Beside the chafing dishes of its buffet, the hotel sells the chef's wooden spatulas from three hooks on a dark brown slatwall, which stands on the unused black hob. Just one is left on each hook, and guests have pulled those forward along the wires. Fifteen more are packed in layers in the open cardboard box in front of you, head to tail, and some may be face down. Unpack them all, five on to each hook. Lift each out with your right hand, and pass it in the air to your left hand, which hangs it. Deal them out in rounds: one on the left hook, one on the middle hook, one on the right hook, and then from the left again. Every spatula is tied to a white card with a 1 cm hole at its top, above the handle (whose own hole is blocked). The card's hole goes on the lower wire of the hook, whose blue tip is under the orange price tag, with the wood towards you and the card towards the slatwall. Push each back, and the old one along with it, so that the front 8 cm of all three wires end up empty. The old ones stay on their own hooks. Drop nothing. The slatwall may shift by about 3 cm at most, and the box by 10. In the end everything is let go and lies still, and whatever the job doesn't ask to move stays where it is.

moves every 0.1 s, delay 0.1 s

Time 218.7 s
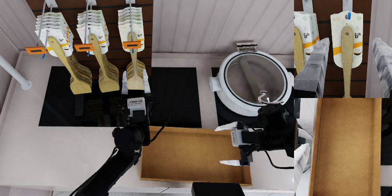C565 R559679292426567506502493600100 L492633334491461592600500510049

hold
hold
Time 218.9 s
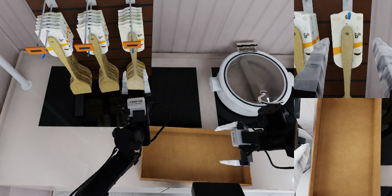C565 R559679292426567506502493600100 L492633334491461592600500510049

done
